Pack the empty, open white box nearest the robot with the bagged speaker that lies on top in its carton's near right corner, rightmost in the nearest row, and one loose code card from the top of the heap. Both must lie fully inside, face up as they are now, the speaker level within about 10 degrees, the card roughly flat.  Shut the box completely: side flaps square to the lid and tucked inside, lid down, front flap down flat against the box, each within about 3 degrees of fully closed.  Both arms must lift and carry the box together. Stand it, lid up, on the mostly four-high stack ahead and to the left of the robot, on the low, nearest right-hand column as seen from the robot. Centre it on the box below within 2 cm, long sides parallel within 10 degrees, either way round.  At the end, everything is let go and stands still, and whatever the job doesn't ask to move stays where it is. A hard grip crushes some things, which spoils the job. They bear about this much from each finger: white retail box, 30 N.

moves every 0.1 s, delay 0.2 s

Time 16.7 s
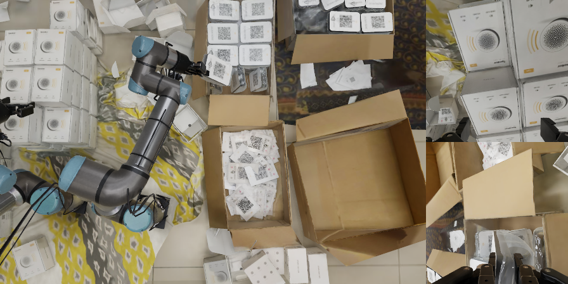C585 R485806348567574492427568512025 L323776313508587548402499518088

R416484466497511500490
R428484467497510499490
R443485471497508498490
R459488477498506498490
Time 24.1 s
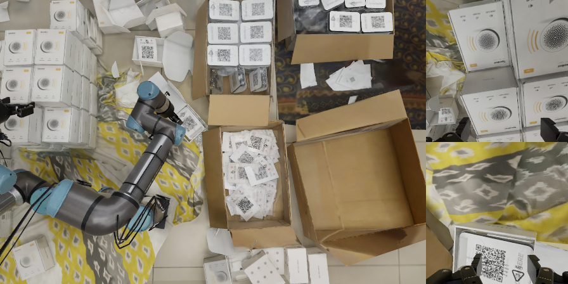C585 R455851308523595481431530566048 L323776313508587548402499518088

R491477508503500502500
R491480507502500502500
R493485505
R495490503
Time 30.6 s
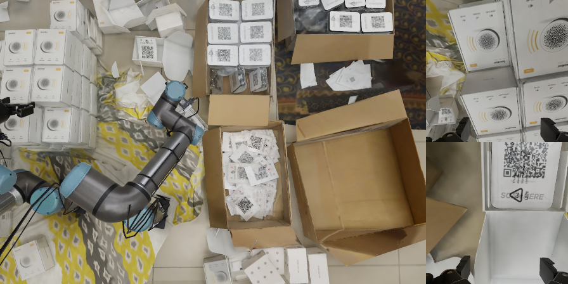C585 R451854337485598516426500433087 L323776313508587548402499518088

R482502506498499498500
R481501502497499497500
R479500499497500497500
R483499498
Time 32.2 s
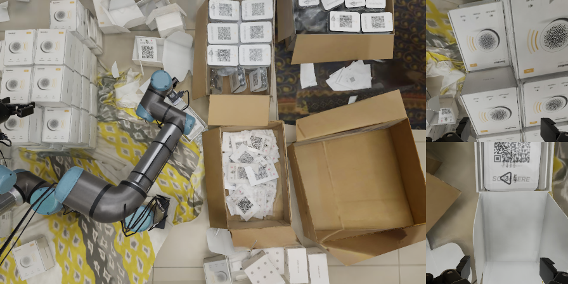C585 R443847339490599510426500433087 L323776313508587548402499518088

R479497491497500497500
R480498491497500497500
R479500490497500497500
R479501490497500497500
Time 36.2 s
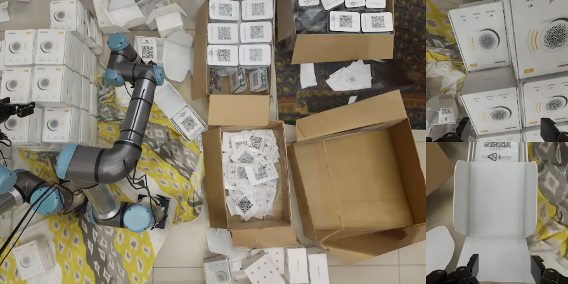C585 R423853354523594474426500433069 L323776313508587548402499518088

R493494515495499495483
R494495513496500496492
R494495512496500496500
R495496510497500497500
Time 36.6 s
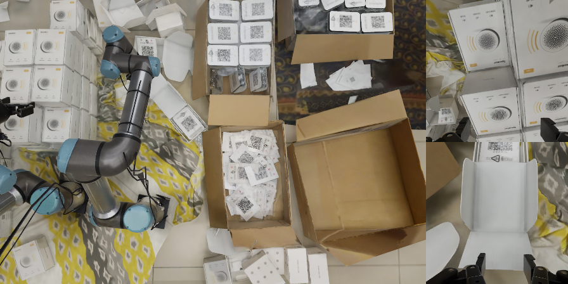C585 R421852357526592471426500433052 L323776313508587548402499518088

R495496509497500497483
R495496508497500497483
R494495507497500498483
R494495506497500498490
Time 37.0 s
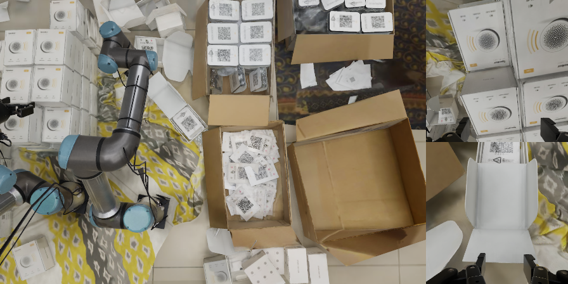C585 R420851359528591468426500433052 L323776313508587548402499518088

R495495506498500498491
R495496505498499498500
R496496505
R496497504498499498500
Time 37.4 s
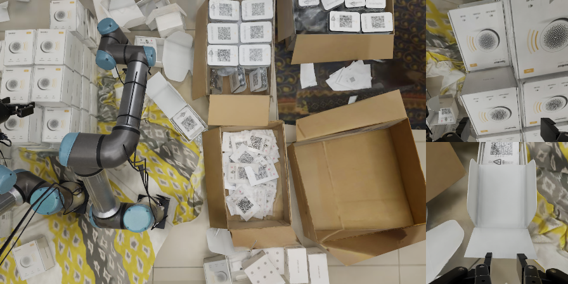C585 R419850360530589466426500433035 L323776313508587548402499518088

R496497504
R496497503
R496497503499500498500
R496497503
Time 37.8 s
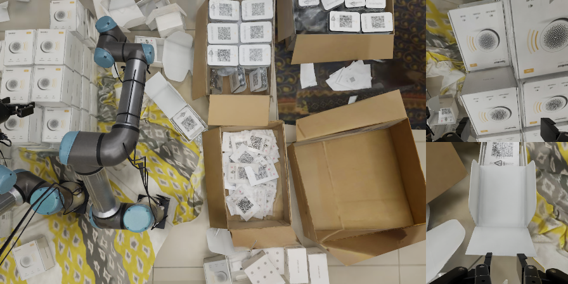C585 R418850361531588465426500433035 L323776313508587548402499518088

R496497503499500498500
R497497503
R497497504498500499500
R497497504
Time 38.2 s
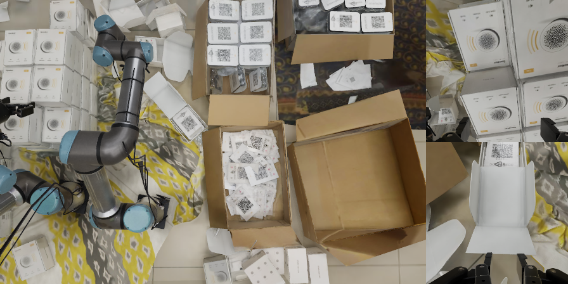C585 R418849362532588465426500433035 L323776313508587548402499518088

R497498504
R496498503498500499500
R497498502
R497498502
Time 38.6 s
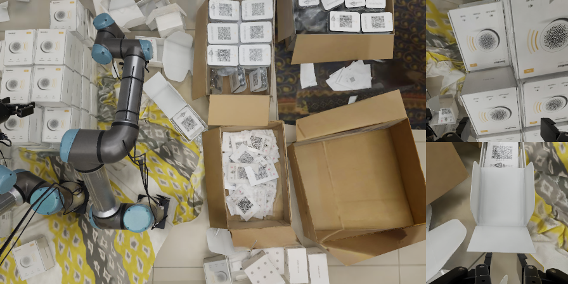C585 R417849363533587463426499433035 L323776313508587548402499518088

R498499501
R498499501
hold
hold
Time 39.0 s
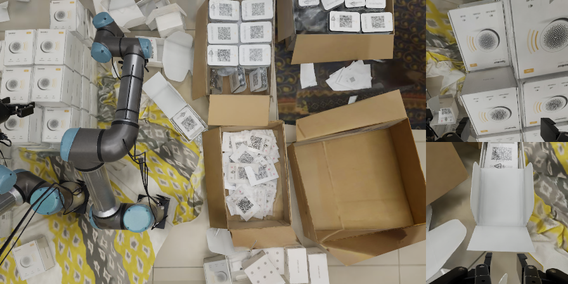C585 R417848363533587462426499433035 L323776313508587548402499518088

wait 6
R502506499
R503512499501500500500
R504518498
R504522498502501501500
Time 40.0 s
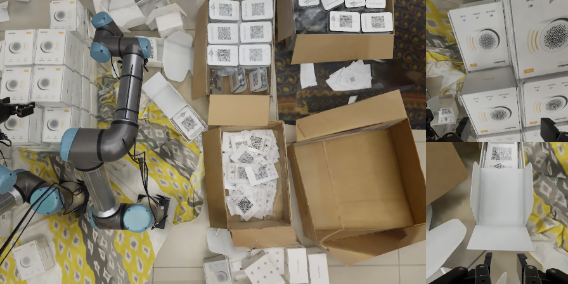C585 R417849363533587463426499433035 L323776313508587548402499518088

R505523498
R505523498
R505520498
R505520497
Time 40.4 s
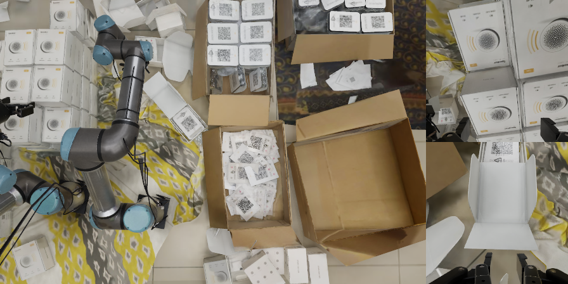C585 R417854363533587463426500433035 L323776313508587548402499518088

R505521497501501501500
R505521497
R506518495
R507514494499500500500
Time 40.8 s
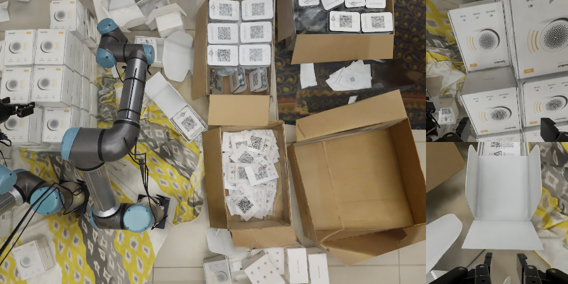C585 R418859362532588464425500434035 L323776313508587548402499518088

R510509490497500498500
R513504486496500497500
R515501483495500495500
R517500481494500495500
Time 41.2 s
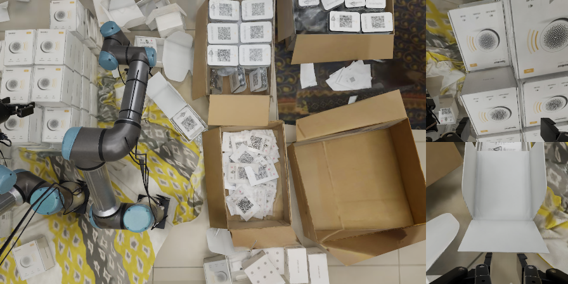C585 R420862361533587463425500434035 L323776313508587548402499518088

R514498485495500496500
R514497485494501495500
R514497484493501494500
R516497482492501493500
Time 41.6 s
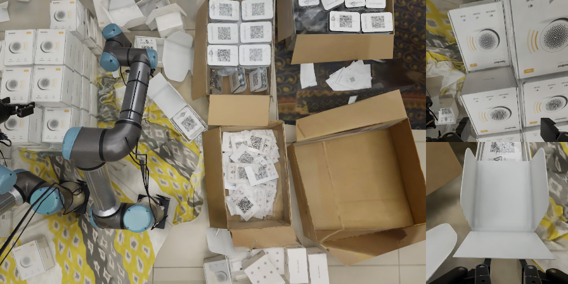C585 R424862356537583459425500434035 L323776313508587548402499518088

R517498482491500492500
R514493485493500494500
R511487489496500497500
R508482492499500499500
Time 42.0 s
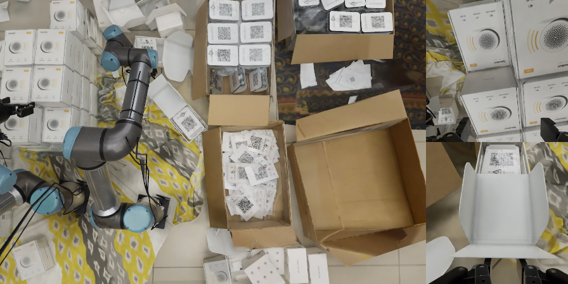C585 R427861353541579454425500434035 L323776313508587548402499518088

R506478495501500501500
R505475496503500502500
R503480496
R504480496502500502500
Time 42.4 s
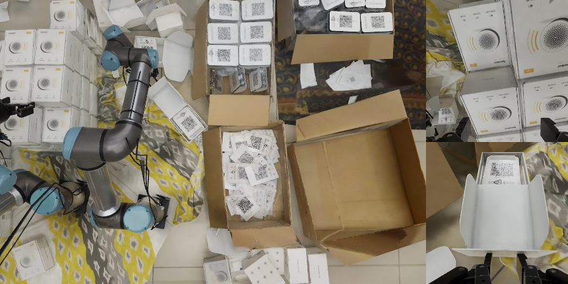C585 R428857351542578453425500434035 L323776313508587548402499518088

R504480495503500502500
R505478495503500503500
R505480495503501503500
R506480494503501503500
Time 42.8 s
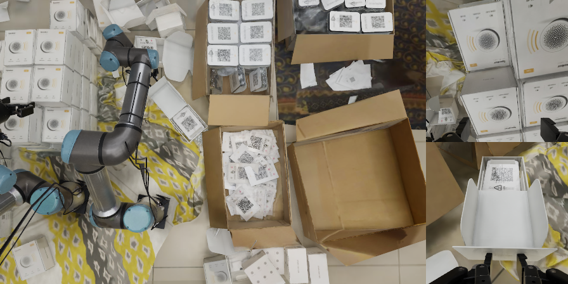C585 R429852350540580455425500433035 L323776313508587548402499518088

R506479494503501503500
R507478493503500503500
R506480493503500502500
R507480492503500502500
